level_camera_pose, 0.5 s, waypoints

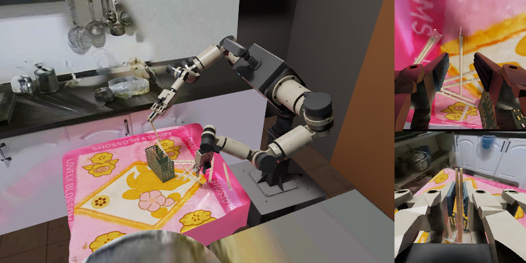R -237 798 1277, -55 46 -70, -78 3 63, 10. L 18 1044 1139, -12 98 17, -81 0 -58, 35. Camera 1125, 0 56 83, 100 0 0
R441699569445546430422503563010 L504761535488598517419500442035

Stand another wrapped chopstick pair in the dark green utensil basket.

R439701569444545431424504565007 L504763535488598517419499442030
